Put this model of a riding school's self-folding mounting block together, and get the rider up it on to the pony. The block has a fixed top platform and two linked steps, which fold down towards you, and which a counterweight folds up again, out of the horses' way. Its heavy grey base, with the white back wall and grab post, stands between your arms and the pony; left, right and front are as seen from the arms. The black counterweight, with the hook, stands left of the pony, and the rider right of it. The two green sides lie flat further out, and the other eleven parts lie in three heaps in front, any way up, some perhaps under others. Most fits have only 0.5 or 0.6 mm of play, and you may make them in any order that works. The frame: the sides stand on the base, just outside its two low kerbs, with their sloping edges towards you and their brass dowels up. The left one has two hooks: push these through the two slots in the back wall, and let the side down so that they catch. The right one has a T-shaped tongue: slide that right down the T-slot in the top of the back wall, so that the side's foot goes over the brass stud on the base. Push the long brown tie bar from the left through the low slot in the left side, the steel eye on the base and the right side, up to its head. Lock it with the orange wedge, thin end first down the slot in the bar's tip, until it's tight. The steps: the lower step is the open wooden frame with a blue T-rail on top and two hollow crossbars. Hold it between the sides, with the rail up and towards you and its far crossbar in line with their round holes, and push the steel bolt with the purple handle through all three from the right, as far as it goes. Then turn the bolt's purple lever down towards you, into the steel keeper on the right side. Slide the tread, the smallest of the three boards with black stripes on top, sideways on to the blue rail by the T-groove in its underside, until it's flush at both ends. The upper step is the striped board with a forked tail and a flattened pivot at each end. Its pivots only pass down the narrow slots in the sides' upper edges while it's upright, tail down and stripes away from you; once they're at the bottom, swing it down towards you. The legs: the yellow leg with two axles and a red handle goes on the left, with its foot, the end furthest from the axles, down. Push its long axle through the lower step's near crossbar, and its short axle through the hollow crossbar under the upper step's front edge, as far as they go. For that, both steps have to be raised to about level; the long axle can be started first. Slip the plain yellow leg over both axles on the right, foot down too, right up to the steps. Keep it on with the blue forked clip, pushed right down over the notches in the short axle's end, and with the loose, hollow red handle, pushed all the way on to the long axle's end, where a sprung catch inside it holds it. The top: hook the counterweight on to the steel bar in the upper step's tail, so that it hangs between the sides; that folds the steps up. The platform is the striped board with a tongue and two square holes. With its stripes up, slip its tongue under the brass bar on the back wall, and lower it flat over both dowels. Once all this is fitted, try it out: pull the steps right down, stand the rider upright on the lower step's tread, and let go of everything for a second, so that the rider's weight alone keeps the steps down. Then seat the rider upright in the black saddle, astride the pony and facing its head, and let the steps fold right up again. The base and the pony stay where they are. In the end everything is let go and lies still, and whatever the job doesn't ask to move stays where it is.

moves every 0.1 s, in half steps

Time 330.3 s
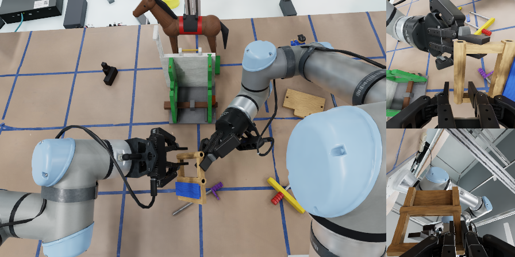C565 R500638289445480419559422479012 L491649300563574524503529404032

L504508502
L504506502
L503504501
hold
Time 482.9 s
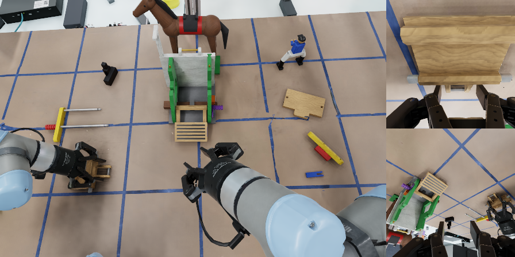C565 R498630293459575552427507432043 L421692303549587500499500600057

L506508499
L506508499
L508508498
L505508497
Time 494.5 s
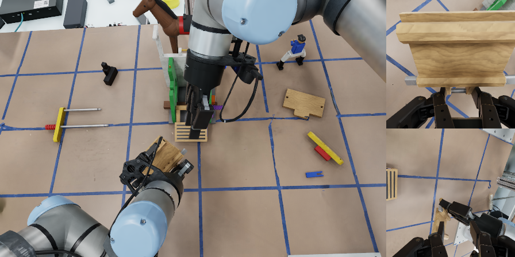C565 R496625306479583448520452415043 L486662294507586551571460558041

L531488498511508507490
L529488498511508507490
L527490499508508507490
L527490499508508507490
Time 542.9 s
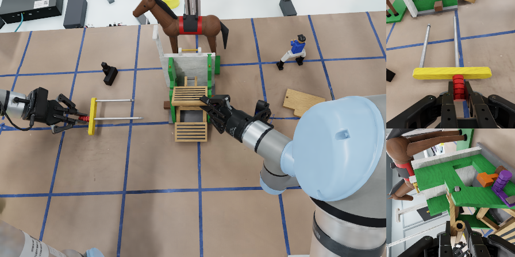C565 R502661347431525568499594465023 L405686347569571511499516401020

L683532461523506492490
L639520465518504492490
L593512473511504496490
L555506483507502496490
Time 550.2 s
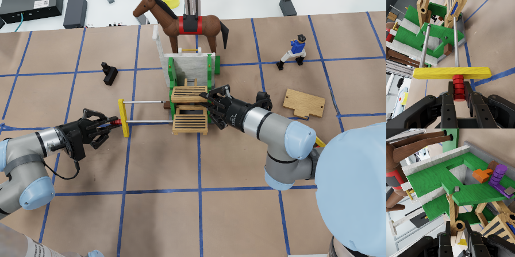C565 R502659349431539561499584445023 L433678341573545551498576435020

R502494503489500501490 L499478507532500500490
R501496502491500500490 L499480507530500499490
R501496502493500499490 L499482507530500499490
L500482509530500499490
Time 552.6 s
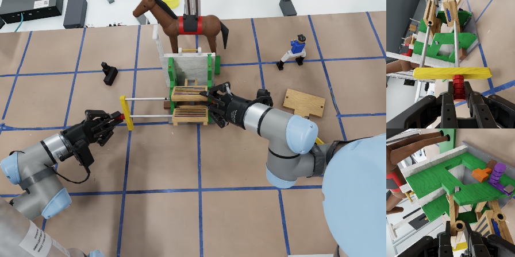C565 R502658349431542559499581442023 L437673343573530562499590457020

hold
hold
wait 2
L501502502
L503502501
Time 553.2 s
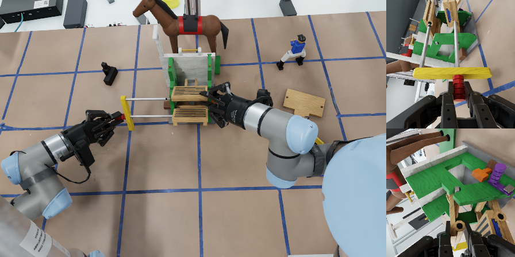C565 R502658349431542559499581441023 L437673343573530562499590457020

hold
hold
hold
L503500501
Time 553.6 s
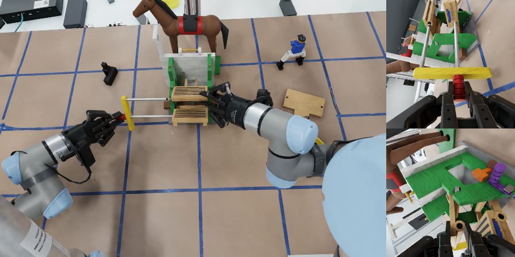C565 R502658349431542559499581441023 L438674343573530562499590457020

hold
L504500500
L504500500
L504500500
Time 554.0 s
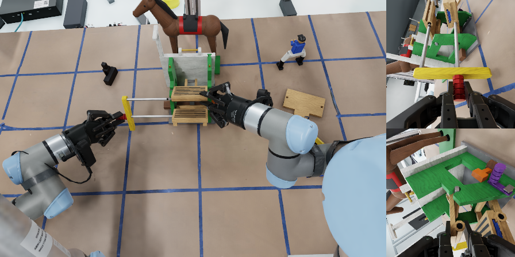C565 R502658349431542559499581441023 L438674343573530562499590457020

L505500502
L505500502
L505498502
L506498499
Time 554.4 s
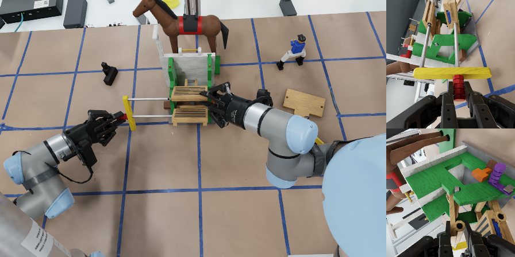C565 R502658349431542559499581441023 L439674343573530562499590457020

L506500499
L506500499
L506500499
L504500500
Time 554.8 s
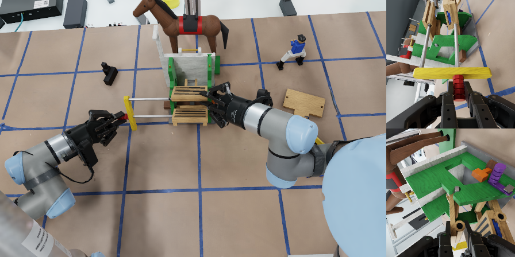C565 R502658349431542559499581441023 L440673343573530562499590457020

L504500500
L504500500
L505500502
L507500501
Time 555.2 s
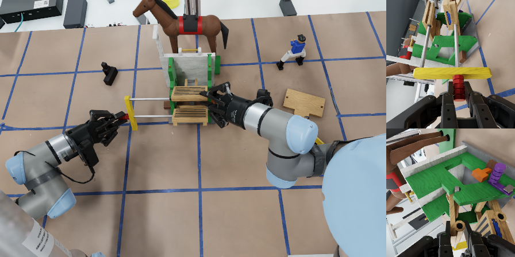C565 R502658349431542559499581441023 L440673343573530562499590457020

L507500501
L506500499
L504500500
L504500500
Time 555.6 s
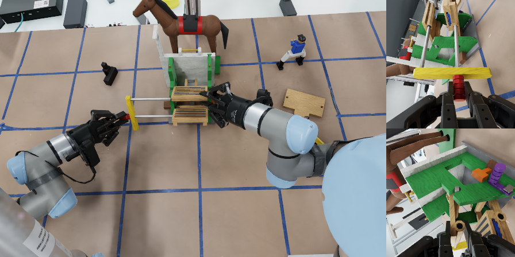C565 R502658349431542559499581441023 L441673343573530562499590457020

hold
hold
hold
hold
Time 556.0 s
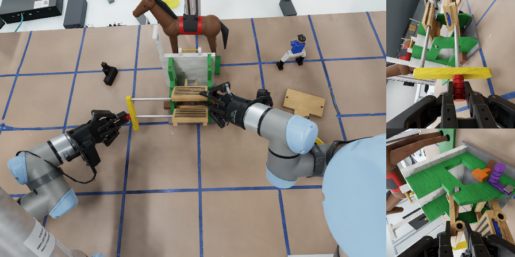C565 R502658349431542559499581441023 L442673343573530562499590457020

hold
R500500500500500500516
R500500500500500500516
R500500500500500500516
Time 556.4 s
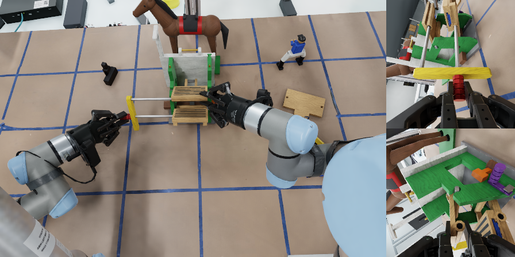C565 R502658349431542559499581441026 L442673343573530562499590457020

R500500500500500500516
R500500500500500500509
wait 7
R508496493
R517490486
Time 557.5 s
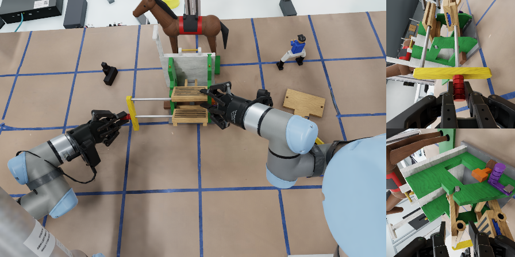C565 R502658349431542559499581441038 L442674343573530562499590457020

R525486479
R524486482
R525484479 L503500501
R527484478 L504500500
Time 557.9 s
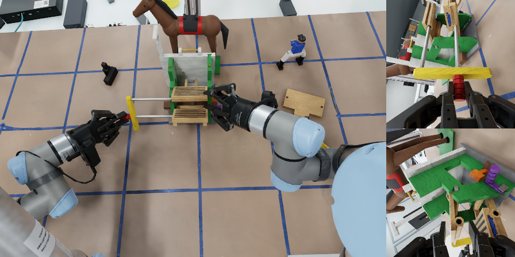C565 R505656347431542559499581441038 L442673343573530562499590457020

R528482477 L504500500
R528482477 L506500499
R528482477 L506502499
R525484479 L506502499
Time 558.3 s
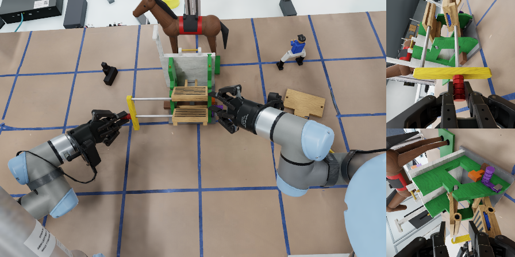C565 R508654344431542559499581441038 L442673343573530562499590457020

R523486480 L506502499
R521486481 L507502501
R519488485 L507502501
R517488486 L507502501
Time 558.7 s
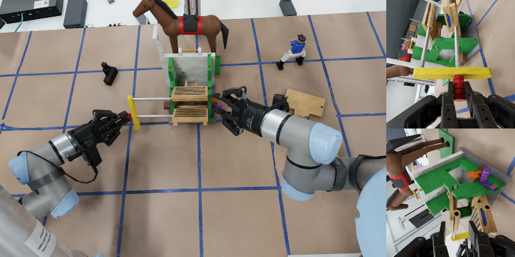C565 R511653342431542559499581441038 L443673343573530562499590457020

R514490488 L506502499
R511494491 L509502500
R506496494 L511502499
R503498498 L513502499
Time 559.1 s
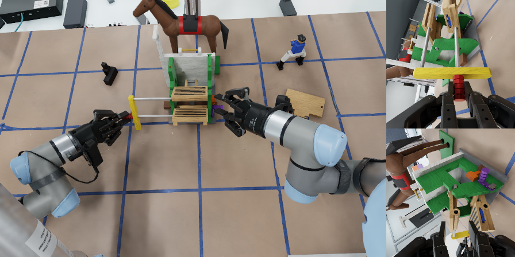C565 R512652341431542559499581441038 L444673343573530562499590457020

L513502499
L512502500
L511502499
L511502499
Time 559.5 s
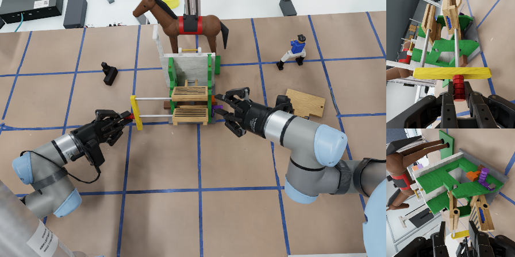C565 R512652341431542559499581441038 L445673343573530562499590457020

L511502499
L511502499
L511502499
L509502500
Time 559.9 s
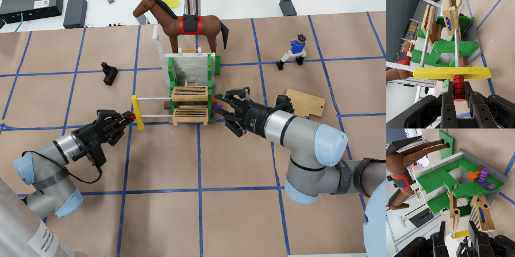C565 R512652341431542559499581441038 L446673343573530562499590457020

L509504500
L509504500
L509504500
L509502500
